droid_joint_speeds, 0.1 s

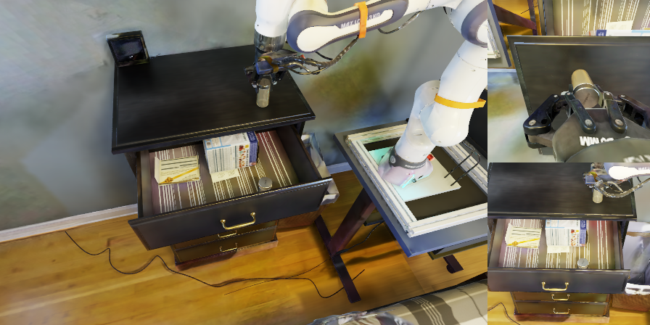R joints -23 -1 2 -107 -6 109 70, 522 -225 70, -1 -9 -100, 100 0 -2, 45. Camera 785 508 658, -16 -59 -79, -97 24 2

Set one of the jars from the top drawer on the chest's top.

[0.00, 0.00, 0.00, 0.00, 0.00, 0.00, 0.00, 0.95]
